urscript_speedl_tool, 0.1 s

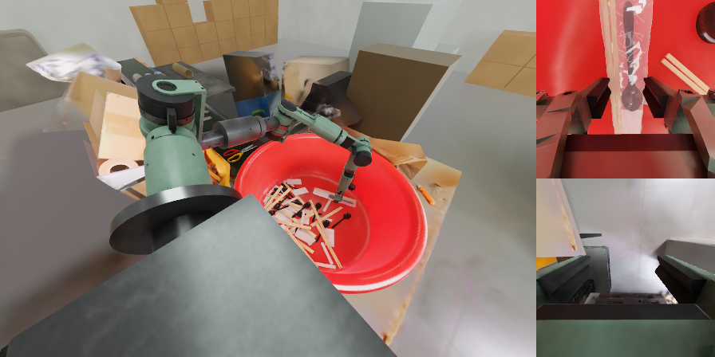R 557 438 -207, -1 100 0, 63 0 -78, 75. L 338 737 521, 0 100 0, -41 0 -91, 43. Base. Head 51 49. Camera 761, -2 75 66, 100 2 0

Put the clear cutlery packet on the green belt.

speedl(in_tool([0.000, 0.000, 0.000, 0.00, 0.00, 0.00]), a=5) # right
rq_move(0) # right
speedl(in_tool([0.007, 0.012, -0.068, -0.02, 0.01, 0.03]), a=5) # left
rq_move(132) # left
set_base([0.000, 0.000, 0.00])
set_head([0.00, 0.00])
